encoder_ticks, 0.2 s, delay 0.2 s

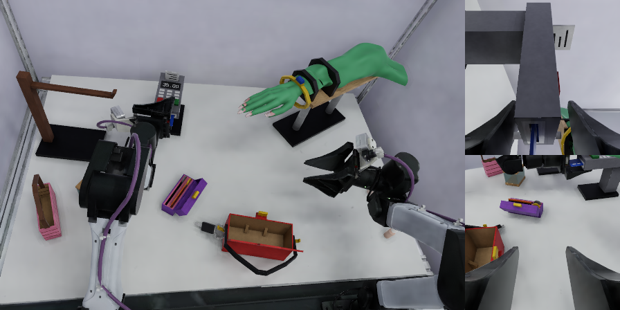R joints -6 79 31 51 -77 5, 300 -167 205, 31 95 3, 95 -31 -1, 50. L joints -10 127 60 67 -2 -92, 560 175 129, 99 -15 1, 0 1 100, 55. Camera -118 200 859, 56 -21 -80, -11 -98 18
1984,2944,2400,2629,1170,2100,50,1931,3495,2733,2815,2026,1005,55

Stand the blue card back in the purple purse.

1984,2944,2400,2629,1170,2100,50,1969,3491,2718,2823,2152,1010,56
